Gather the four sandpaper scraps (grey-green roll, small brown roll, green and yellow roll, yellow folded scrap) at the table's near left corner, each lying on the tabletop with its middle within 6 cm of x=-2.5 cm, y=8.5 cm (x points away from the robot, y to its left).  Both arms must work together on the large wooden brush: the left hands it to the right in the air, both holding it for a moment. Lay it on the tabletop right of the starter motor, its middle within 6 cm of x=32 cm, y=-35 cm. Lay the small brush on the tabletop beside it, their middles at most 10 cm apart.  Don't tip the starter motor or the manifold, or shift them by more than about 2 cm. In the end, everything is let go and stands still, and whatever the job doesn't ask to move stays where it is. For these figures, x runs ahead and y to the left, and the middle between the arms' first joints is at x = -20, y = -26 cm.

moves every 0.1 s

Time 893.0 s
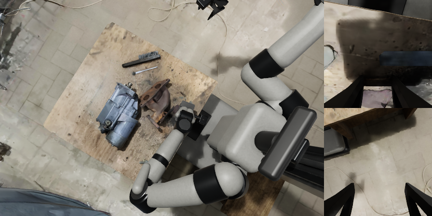C585 R540710375468591472434500575061e604615331 L520753264500600500464500407033e481658195

L500498501500500500495
L499499501500500500506
L499499501
hold
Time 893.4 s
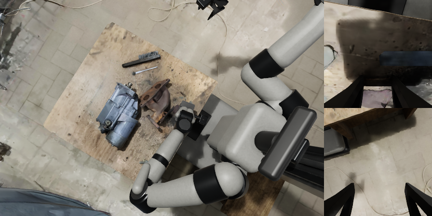C585 R540710375468591472434500575061e604615331 L520753264500600500464500407033e481657195

hold
L500492499
L502485499
L498474484500498500500
L492468471500496501500
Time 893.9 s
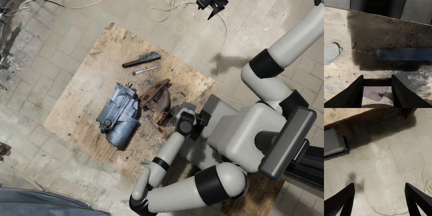C585 R540710375468591472434500575061e604615331 L521746260500600501465501406033e483652190

L481478450500493501500
L474490440500492501500
L466496434499490502500e541450448
L462496438500490502500e547455455
